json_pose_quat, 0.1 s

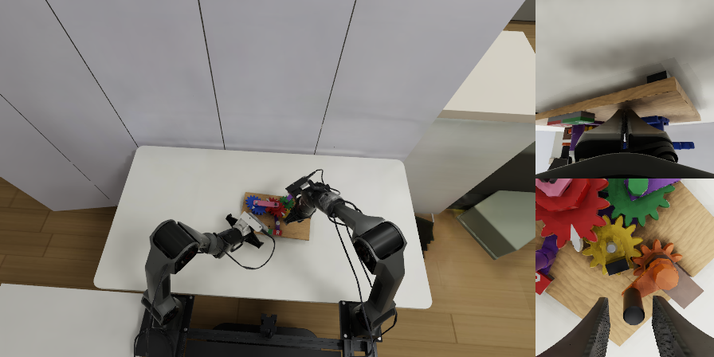R 325 -110 87, 11 8 -99, 61 -79 0, 30. L 303 52 31, 58 -48 -66, 64 76 1, 0. Camera -95 6 1091, 49 0 -87, 3 -100 1
{"right": {"position": [0.325, -0.110, 0.087], "rotation": [0.020, -0.944, -0.321, -0.067], "gripper": 0.030}, "left": {"position": [0.303, 0.052, 0.031], "rotation": [0.387, 0.315, 0.856, -0.137], "gripper": 0.000}}

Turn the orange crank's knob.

{"right": {"position": [0.325, -0.109, 0.087]}, "left": {"position": [0.300, 0.055, 0.030], "rotation": [0.380, 0.317, 0.859, -0.133]}}
